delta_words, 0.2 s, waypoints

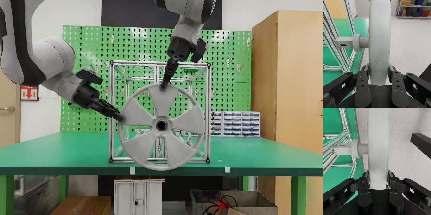R 6 -75 552, -38 93 -2, 3 -1 -100, 34. L -137 34 549, 86 51 3, 3 1 -100, 34. Camera 239, 0 0 100, 100 -2 0

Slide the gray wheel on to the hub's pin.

R left 2 down 2 away 13 tipaway 0 close 34 L down 2 away 10 tipaway 0 close 34
